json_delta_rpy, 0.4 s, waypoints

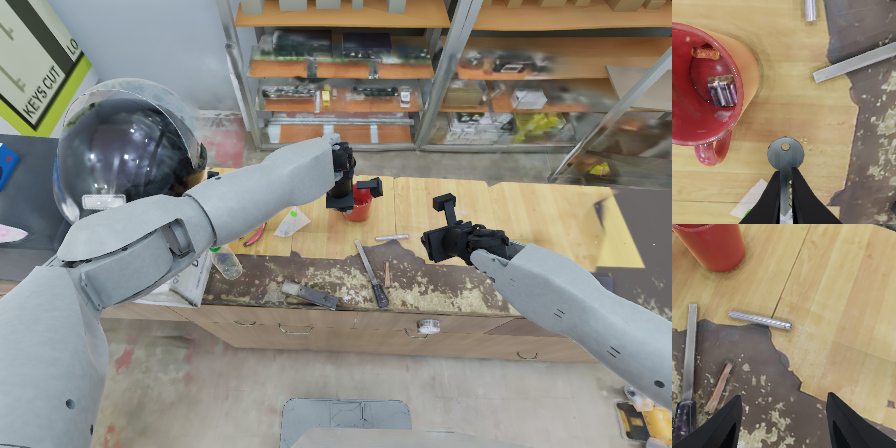R 524 -177 175, 54 20 -82, 34 -94 0, 51. L 625 43 135, 0 -11 -99, -100 -2 0, 7. Base. Head 0 62. Camera 162 62 892, 48 0 -88, 2 -100 1

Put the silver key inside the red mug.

{"right": {"position": {"x": 0.0, "y": 0.0, "z": -0.2}, "rotation": {"roll": 0.0, "pitch": -0.1, "yaw": 0.0}}, "left": {"position": {"x": 48.1, "y": -33.0, "z": 6.2}, "rotation": {"roll": 2.2, "pitch": 0.5, "yaw": -0.2}, "grip": 0.00}}
